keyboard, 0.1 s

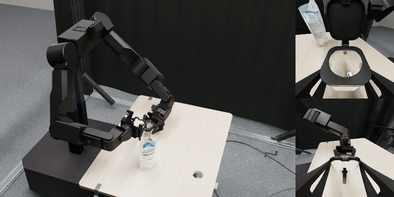R -43 1076 1352, 59 17 79, 80 0 -60, 73. L -2 1167 1407, -57 26 -78, -81 0 59, 73. Camera 1214, 0 56 83, 100 0 0

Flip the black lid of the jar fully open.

R> x2 L> x40
